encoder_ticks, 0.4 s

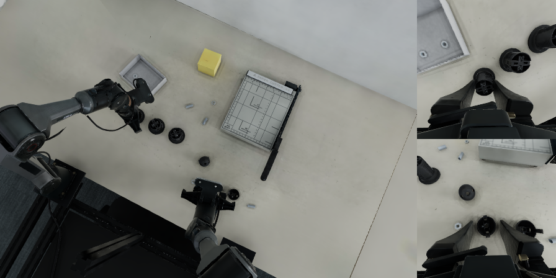R joints 68 93 -13 73 -30 -22, 183 -140 16, 57 12 -81, 20 -98 0, 51. L joints -21 103 -52 -1 40 19, 289 190 40, 6 -3 -100, -62 -79 -1, 36. Camera 130 -156 1101, 17 8 -98, 43 -90 0
2817,3109,1897,2881,1702,1801,51,1810,3218,1454,2034,2505,2268,36

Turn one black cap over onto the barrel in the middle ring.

2815,3109,1893,2898,1706,1787,22,1809,3235,1434,2040,2529,2261,24
